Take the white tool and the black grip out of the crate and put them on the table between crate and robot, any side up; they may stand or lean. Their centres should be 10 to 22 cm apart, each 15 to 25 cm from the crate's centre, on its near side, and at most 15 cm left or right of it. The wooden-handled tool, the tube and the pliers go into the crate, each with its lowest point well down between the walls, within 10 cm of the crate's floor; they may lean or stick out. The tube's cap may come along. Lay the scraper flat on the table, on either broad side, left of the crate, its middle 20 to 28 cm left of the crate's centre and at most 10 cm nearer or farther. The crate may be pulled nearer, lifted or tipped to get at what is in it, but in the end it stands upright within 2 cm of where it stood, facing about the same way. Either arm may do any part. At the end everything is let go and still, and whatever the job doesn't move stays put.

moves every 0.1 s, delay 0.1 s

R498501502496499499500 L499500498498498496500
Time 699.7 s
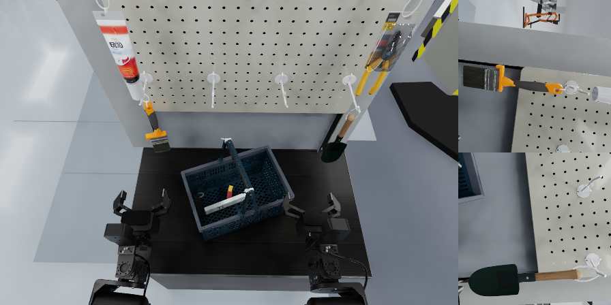C560 R549691331498507600600503502109e555666193 L440688334503494600599485497109e430666198

R496502504492497498500 L498501497495496493500
R494500507488495497487e529499504 L497501494493494489490e491498490
R492500509485494497488e537499510 L496501493491493487490e486497490
R490497511485492496482 L500501492491494487485
R490495511485493496488 L500500492491493486490
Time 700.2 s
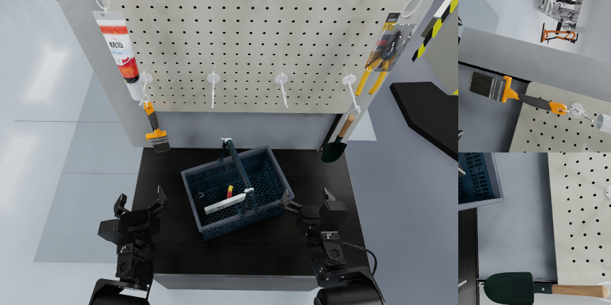C560 R546695334491532594600500509096e564665198 L438689332492507599594467510098e428665195

R491495512485494496485e526498531 L498501492491493486489e492498493
R491494513485494497490e526497538 L496500492491492486492e485497497
R492496513485493496486 L499500492491494487489
R492495514486493496490 L501500493491494486492
R492495515486494496485 L497500493491492486489
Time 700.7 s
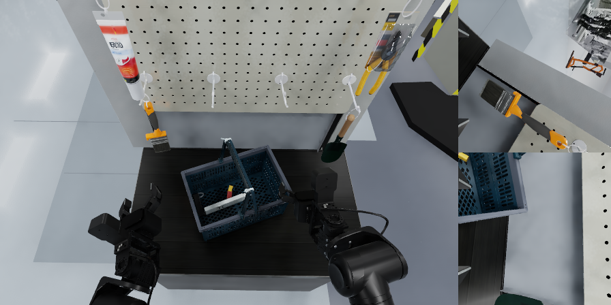C560 R542697338484559579598498521075e572664215 L437690328483528595580447530083e426665192

R492495515485494496489 L496499493491492486492e488499503
R491495515485494497485e503486555 L496500493491492486489e482498506
R491495515485494497490e503482555 L498498495492494487492
R495497515484494496486 L499497495492493486489
R493496515485494497490 L496498494492492487492e492500507
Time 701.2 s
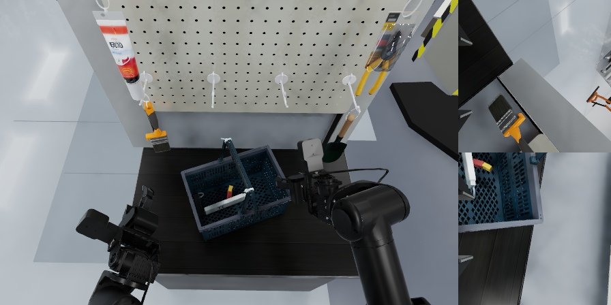C560 R539699342482582555595500532056e572659237 L436692324480548585558436550068e424664193

R494495512492496499493 L497497497496495492494e484498508
R497495507 L498497498496496492492
R499499501 L499500495492494488493
Re511495503 L498498498495496492495e491499507
Re514493503 L497497498496496492492e488498509
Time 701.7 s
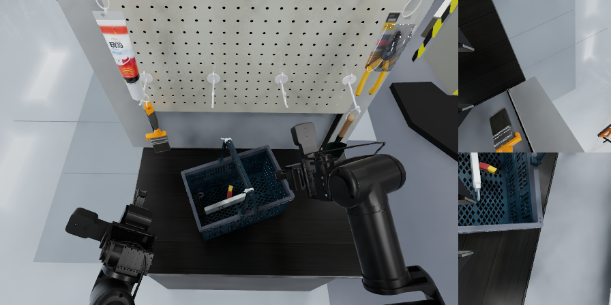C560 R536698344480585548594502535049e571654248 L435692321482561577541433562058e422664196

R504500501 L497500495493494489493
L498498498496495492495
L497497498496495492492e493499508
Re513493503 L497500494492493488493e491499510
Re516492503 L497497498495496493495
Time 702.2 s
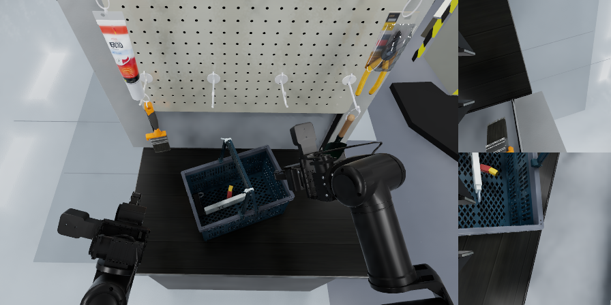C560 R536697345479585549593502535049e574652248 L434693318487573567522436574047e420664198

R505501501 L498496502
L499499501
hold
hold
hold
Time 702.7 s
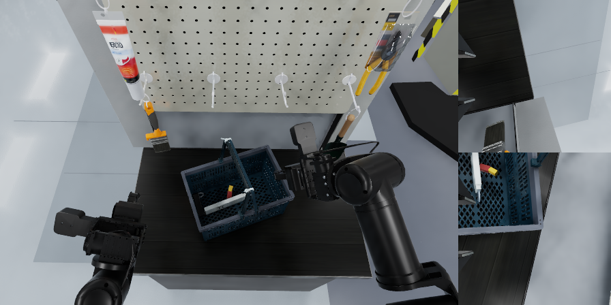C560 R537697345481585548594501535049e577651249 L434692319487573567520436574045e419664200

hold
hold
hold
hold
R499507504
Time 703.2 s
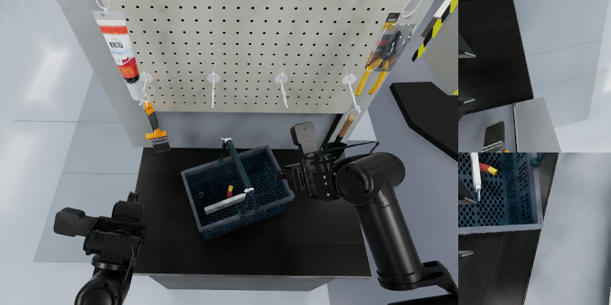C560 R537697345481585548594501535049e577650249 L434692319487573567520436574045e418664200

R498513508
R497521511
R496525514 Le489497503
R496522511 Le487497504
R496517508e499494509
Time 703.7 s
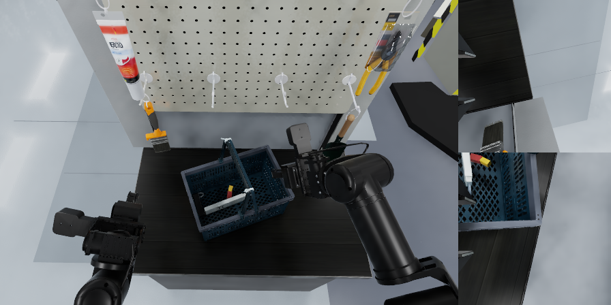C560 R536707350481585549594501535049e577649252 L433692319487573567520436574045e417664201

R496512507e499494508
R500512506
R499506504500500499460
R498502501500500499460
R498500500500500500462
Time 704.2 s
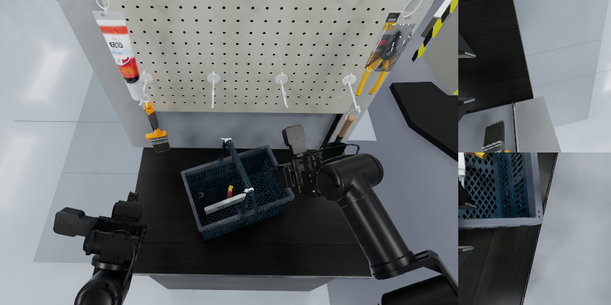C560 R535711353481585549594501535020e576648254 L434692319487573567520436574045e416663201

R499500500500500500481
R500500500500500500491
R500500500500500500491
R500500500500500500491
R496501499
R493501497
R483500494500502500491 Le493498503
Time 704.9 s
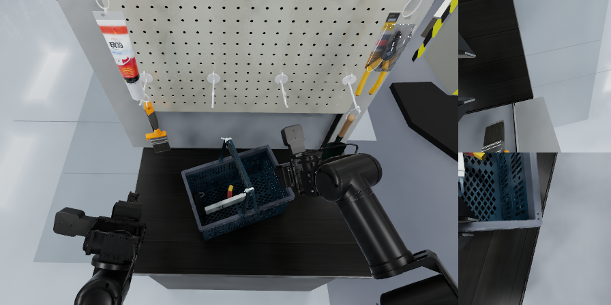C560 R534711353482585549594500534010e574648254 L434692319487573567520436574045e415663201

R474501491499503500491 Le492497503
R464501489499503501491
R461501488500503502491
R473501491
R474501491499502502491e491504498 L503503503498497497500
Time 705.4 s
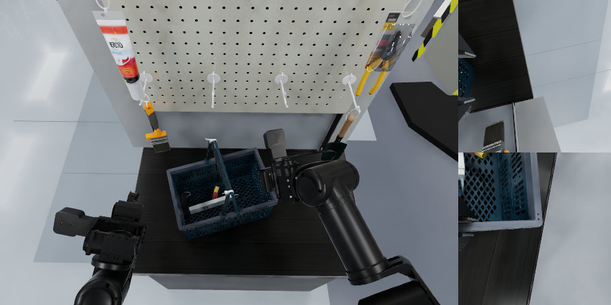C560 R520711349485585550596500529010e565652252 L433692319487573567520436574045e415663203

R470501490499504500491e487504498 L506506506496494494500
R475501492 L506503506497495496500
R472501491500501501491 L508506507495493494500
R470501490500503501491 L511510510493490491500e514503527
R474501491 L510506509496493493500e504500523
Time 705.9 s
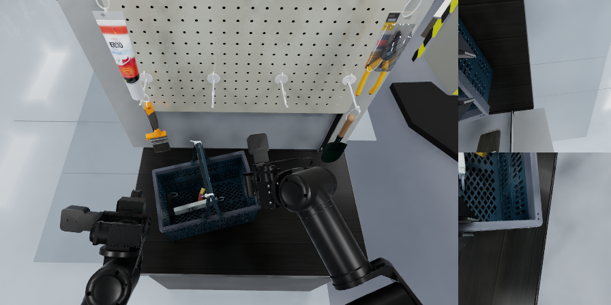C560 R509711345488585551597499523010e560654251 L437696321488581557503443582045e421665209

R477501491499502501491e496500500 L509506510495493493500
R477501492500503500491e496499502 L509512509492489491500
R478501493 L511518513492489491500
R484501494 L510522513492492493500e505496530
R492501497 L506527510492496495500e493493527
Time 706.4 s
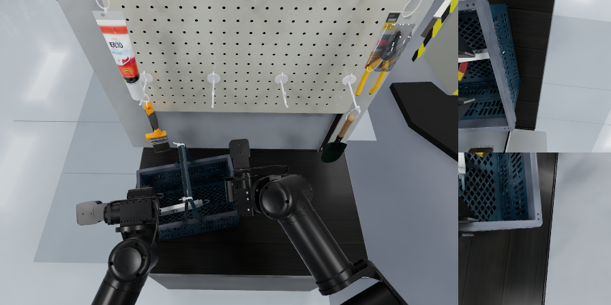C560 R499711342489585551598500521010e556654251 L442705325492589544483455588045e427665219

R497501498e508496505 L501525509494499499500
R499501499e511495506 L500523507496500500500
L501513504
L501510502498500500500e489495512
L500511502497500500500e486493514
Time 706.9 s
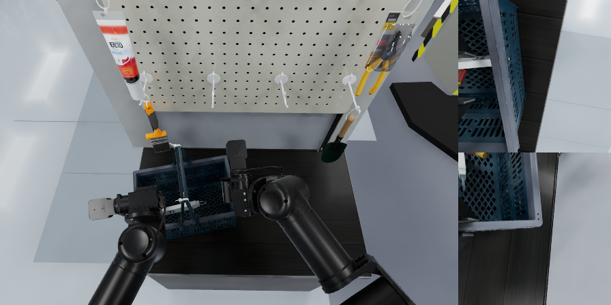C560 R498711342488585551598501521010e557653252 L444714328495593537481462591045e427663227

Re510495506 L496511504
Re511494507 L498509504499500500500
L499508501
L500507502499500500500e492495509
L499507502498500500500e491494511
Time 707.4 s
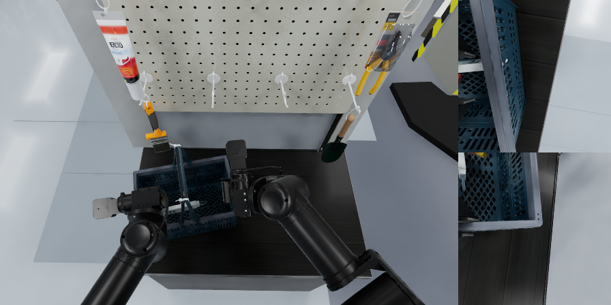C560 R498711342489585551598501521010e559652254 L444720328495594534481465592045e424662230

L497505503
Re510494507 L497504502
Re509494506 L498503501
Le496497504
Le496498504
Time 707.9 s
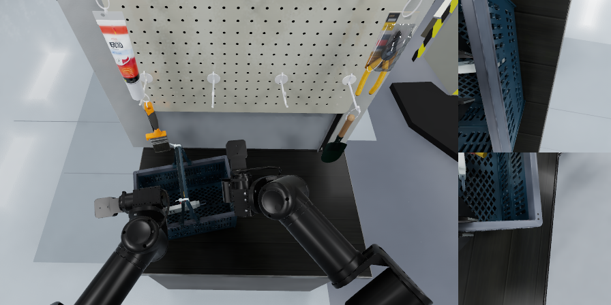C560 R498711342489585551598500521010e561651255 L443722329495594533482467592045e422660233

L498499501
hold
hold
hold
hold
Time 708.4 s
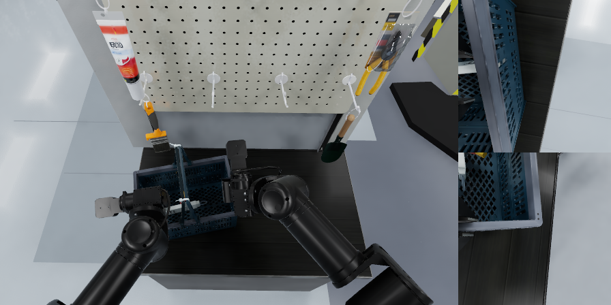C560 R498711342489585551598501521010e561651255 L443721329494594533482466592045e422660233

hold
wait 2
L500509501498499500500
L499518501496499499500
L500528502493499498500
L499534504492499498500
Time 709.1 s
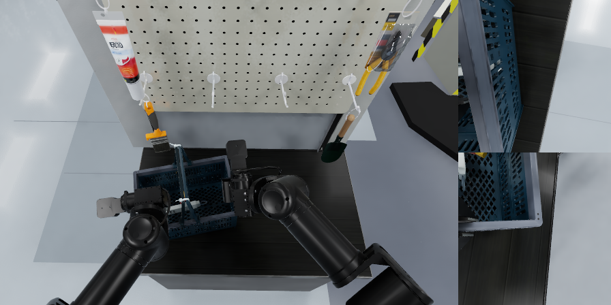C560 R498711342489585551598501521010e561651255 L442728329495596528481471594045e423659236

L499529504494499499500
L499522503495499499500e505493517
L500517503497499499500e502493515
L498513504498500501500
L498508501498500501460
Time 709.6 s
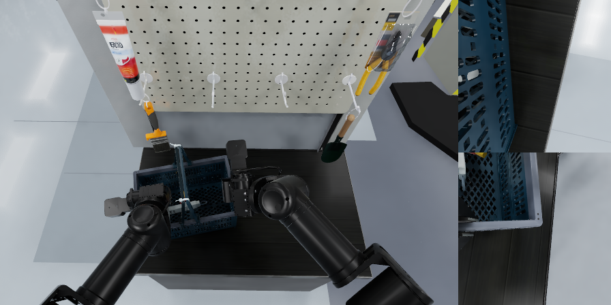C560 R498711342489585551598501521010e561651255 L441739331496598521479479595045e427657242

L502503500499500500460
L503500500500500499465
L502500500500500500484
L501501499500500500486
L501501499500500500486
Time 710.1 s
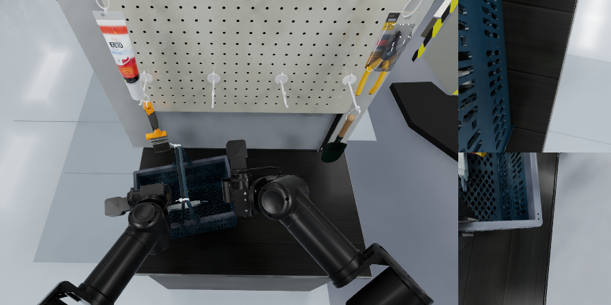C560 R498711342489585551598501521010e561651255 L442740331496598520479479595014e427656243

L501500500500500500486
L501495499
L501489498502501500490
L500476497505501501490
L498467494507500502490
L500457493509500502490
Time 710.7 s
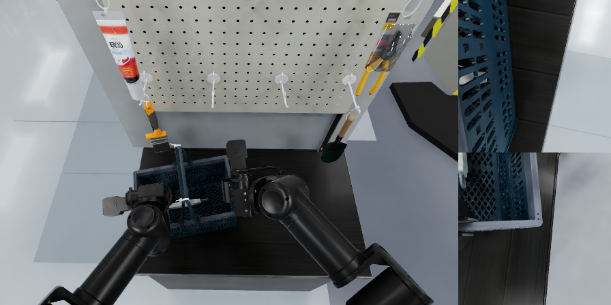C560 R498711342489585551598501521010e561651255 L442731331495596526479473594014e423657240

L500452491510501502490e473500483
L501449491510501502490e473498486
L500448492510502503490
L502448493511502502490
L501448492510501502490
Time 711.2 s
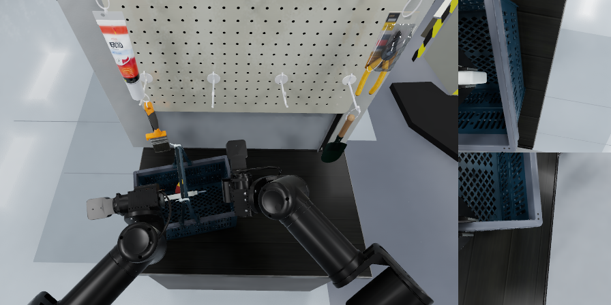C560 R498711342489585551598501521010e561651255 L442705327491590544482456588014e413657233

L501470494506500501490
L501490498
hold
hold
hold
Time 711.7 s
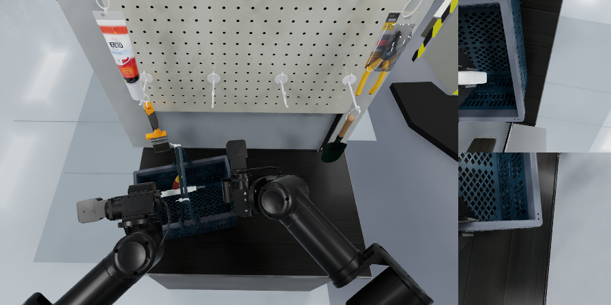C560 R498711342489585551598501521010e561651255 L442697326490587548482451585014e408656231

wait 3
L486500496499500500490
L473499492498500500490
L463498491498500500490
L463497490498500500490
L462497489498500500490
L476498493e478487493
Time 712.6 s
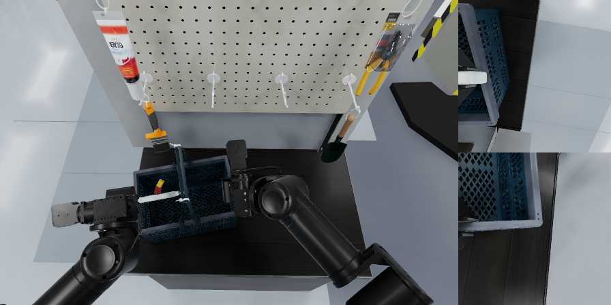C560 R498711342489585551598501521010e561651255 L427697321492589544482455587014e398652225

L483499484497500500490e479487492
L487499473494501499490
L484499469494501499490
L492500467494500499490
L502502464493500499490
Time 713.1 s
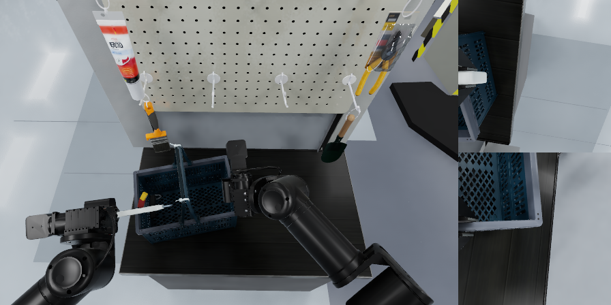C560 R498711342489585551598501521010e561651255 L420696308493593537482462591014e389646219

L508502463493501499490e485487494
L505502476495501499490e486486501
L506502478495502500490
L510502473494502500490
L514505465492502499490
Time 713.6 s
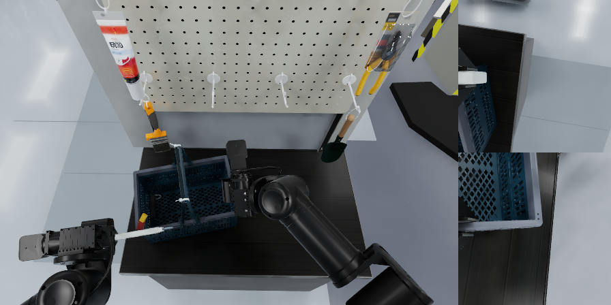C560 R498711342489585551598501521010e561651255 L424697294495596527483473595014e384642217

L509504478495501499490e492490505
L514510487498505499490e494492508
L521514491500510500490
L525517488498510499490
L527519496499510499490
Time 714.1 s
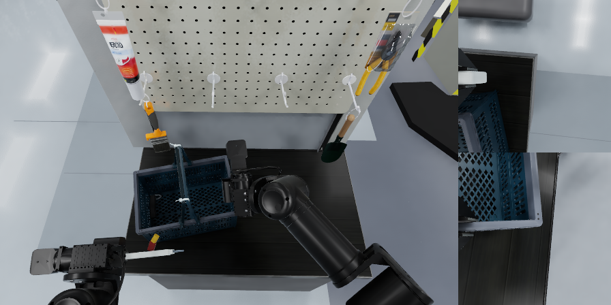C560 R498711342489585551598501521010e561651255 L433703285498598522493478597014e383641218

L528523503500511500490e510509510
L530524505501512500490e511509513
L518514505501507500490
L517515505501507500490
L521522507501510500490
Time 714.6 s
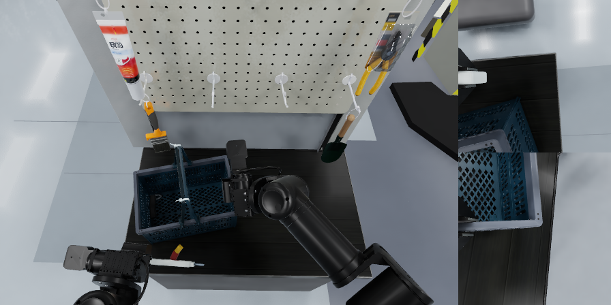C560 R498711342489585551598501521010e561651255 L443712287502597523508477597014e388645220

L527527506500512499490
L516516505500507499490
L512518505
L514526507
L518531505
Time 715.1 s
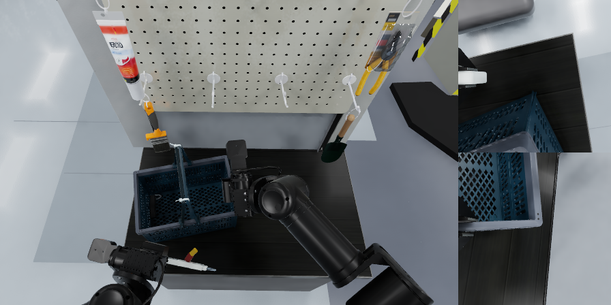C560 R498711342489585551598501521010e561651255 L452724289505597523518476595014e393649222

L512520503
L509517503
L507518504
L507518503
L506515502
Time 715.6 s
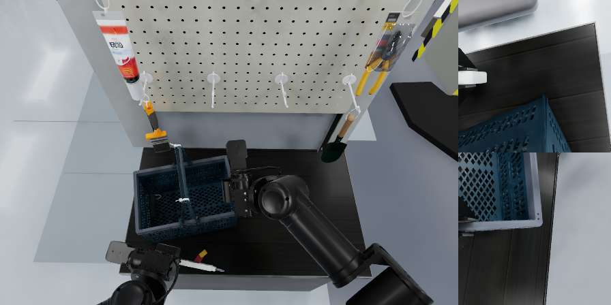C560 R498711342489585551598501521010e561651255 L456734291505597523518476595014e400654223

L505512502
L505509502
L503506502
L503506502
L502507501
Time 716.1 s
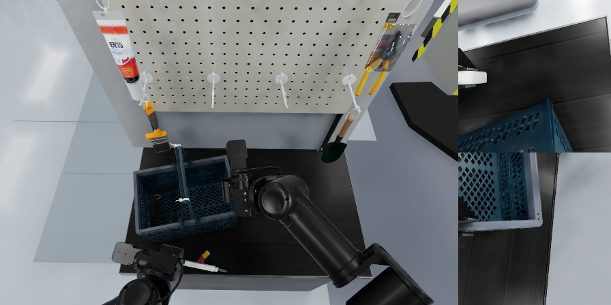C560 R498711342489585551598501521010e561651255 L458739291505597523518476595014e402655224

L502507501
L502507500
L502504500
L502502500
L502501500500500500527
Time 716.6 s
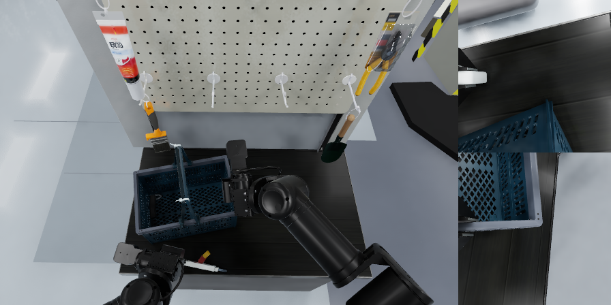C560 R498711342489585551598501521010e561651255 L458741292505597523518476595014e403656224

L502501500500500500527
L502500500500500500523
L501500500500500500508
hold
hold
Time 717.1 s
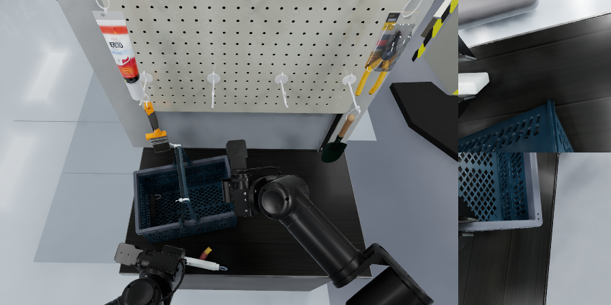C560 R498711342489585551598501521010e561651255 L458741291505597523518476595039e403656224

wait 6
L498487498
L496474496
L495459496
L494450497
L494447505507503504500
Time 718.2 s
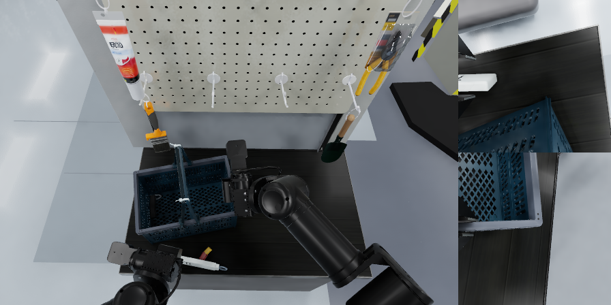C560 R498711342489585551598501521010e561651255 L457727289504597522518477596039e399653224

L494450511513506508500
L496455513513508510493
L494457516513507510493
L492463523512508509492
L491471527510510509495
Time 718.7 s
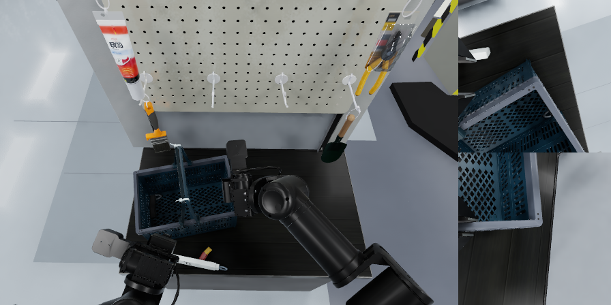C560 R498711342489585551598501521010e561651255 L453705297493590544534461586033e393647229

L488480532504512509500
L487487534499514508500
L488490528499509506500
L487494530500508505500
L488500532498511506500
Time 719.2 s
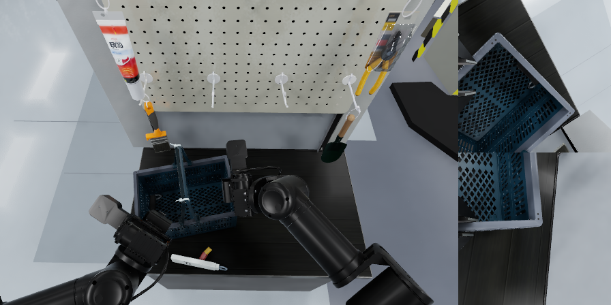C560 R498711342489585551598501521010e561651255 L449700310492589545555466576030e388639236

L485498532499509506500
L488506529497509505500
L490516526495509504500
L491515522496507503500
L496515513496504501500
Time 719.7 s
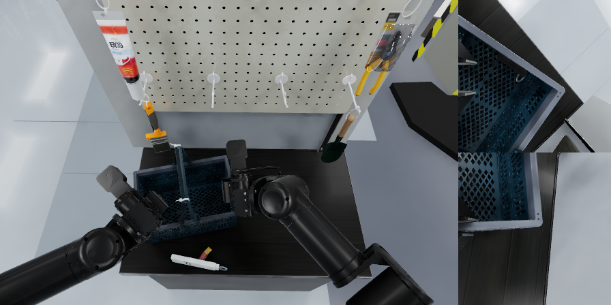C560 R498711342489585551598501521010e561651255 L443705323492591541570476568030e388635242

L499517507496503501500
L500516504497502500500
L501513503497501500500
L500510502497501500500
L501508502
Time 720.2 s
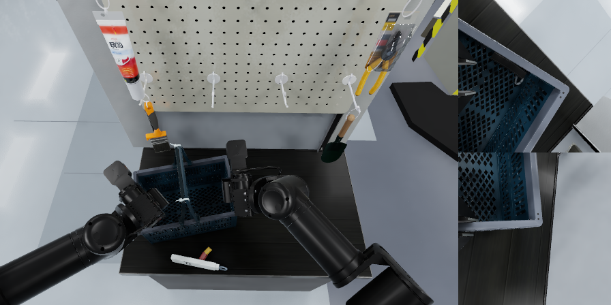C560 R498711342489585551598501521010e561651255 L443712325493593535572480567030e391636245

L500507502499501500500
L501507501498502500500
L501507501
L500506502
L500504501
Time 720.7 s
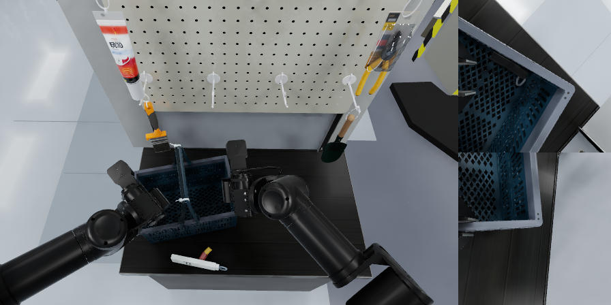C560 R498711342489585551598501521010e561651255 L443716326493594534573482566030e392636246

hold
hold
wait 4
L501505500497496499500
L501510500494492498500
L502515501492488497500
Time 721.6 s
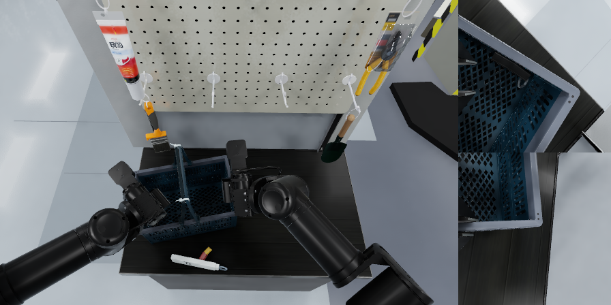C560 R498711342489585551598501521010e561651255 L444719325493595529569484570030e395638247

L501518502491485496500
L501520502490483496500
L499520501490483496500
L497525500492483498500
L493530500493482501500
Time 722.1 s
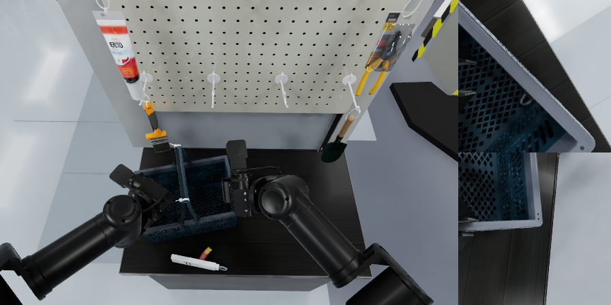C560 R498711342489585551598501521010e561651255 L443729326493599512546492588030e406642252

L492533497494484504500
L491532498496486506500
L494525499498492507500
L497517500499497508500
L498507508500500505500
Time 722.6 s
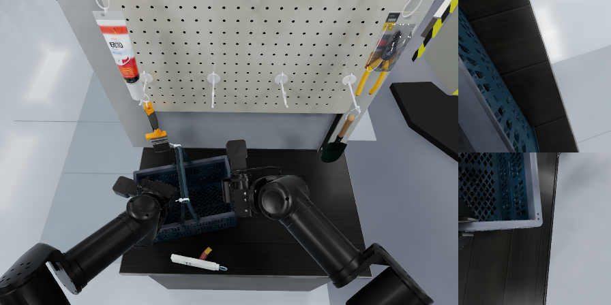C560 R498711342489585551598501521010e561651255 L440742325482598503529502596030e420645256

L497501513
L495499517
L496499517
L504497511502505498500
L511495506505510496500
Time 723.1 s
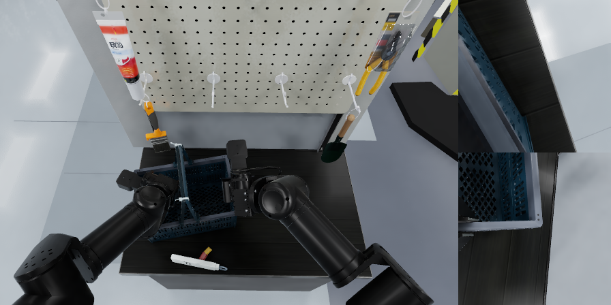C560 R498711342489585551598500520011e561651255 L440743332482598504531502595030e424644259

L512495502506514494500
L511496501506516493500
L509497501505516494500
L508497501503516494500
L509498502502517495500
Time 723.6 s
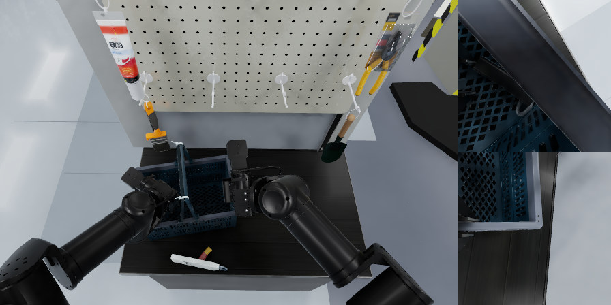C560 R498711342489585551598500520011e561651255 L447741332497599516556489582030e416643257

L507498503502517496500
L509498504501518497500
L508499505500518498500
L508498496499511498500
L509496486498504498500
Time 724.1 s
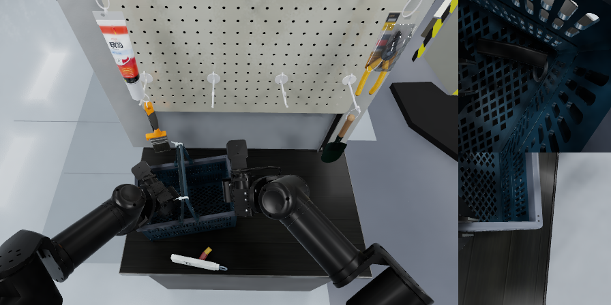C560 R498711342489585551598500520011e561651255 L453740333508598516576484563030e414640258

L502491483498500501500
L495485487499498503500
L492487496501498504506
L491494501502498503506
L491498502502498503500
